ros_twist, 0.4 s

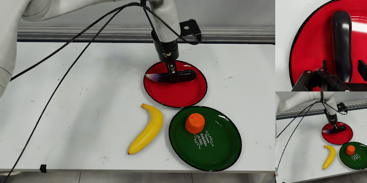R 674 -36 36, 16 -21 -97, -79 -61 0, 61. Camera 102 -203 657, 54 31 -78, 50 -86 0

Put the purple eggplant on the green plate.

twist: {linear: {x: 0.002, y: 0.000, z: -0.001}, angular: {x: 0.01, y: 0.01, z: 0.02}}
gripper: {position: 0.000}
